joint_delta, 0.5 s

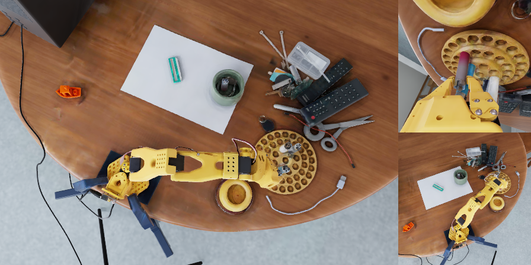R joints 65 42 -40 53 117, 148 -317 66, 25 -53 -81, 69 68 -24, 16. Camera -10 -197 880, 19 10 -98, 45 -89 0

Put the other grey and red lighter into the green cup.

R500494434570500490
